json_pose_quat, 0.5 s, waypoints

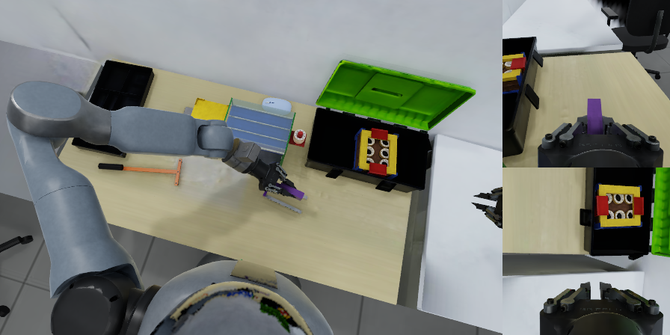R 394 -477 271, 34 0 -94, 94 1 34, 14. L 343 -67 108, -14 -81 -57, -98 18 -1, 20. Camera 124 8 948, 30 8 -95, 25 -97 0
{"right": {"position": [0.394, -0.477, 0.271], "rotation": [0.125, 0.694, 0.698, 0.121], "gripper": 0.014}, "left": {"position": [0.343, -0.067, 0.108], "rotation": [0.353, 0.565, -0.683, 0.301], "gripper": 0.020}}

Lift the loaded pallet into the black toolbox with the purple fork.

{"right": {"rotation": [0.125, 0.695, 0.698, 0.121]}, "left": {"position": [0.342, -0.065, 0.091], "rotation": [0.352, 0.567, -0.682, 0.298], "gripper": 0.000}}
